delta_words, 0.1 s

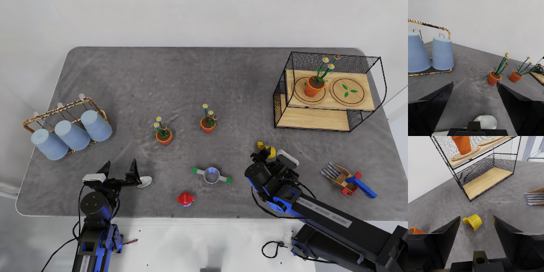R 242 784 277, 36 49 79, 79 28 -54, 69. L -280 771 248, 9 26 96, 96 -27 -1, 94. Camera 887, -1 91 41, 100 1 0

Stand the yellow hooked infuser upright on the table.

R left 3 down 8 away 5 tipnear 4 cw 10 tipleft 2 close 1
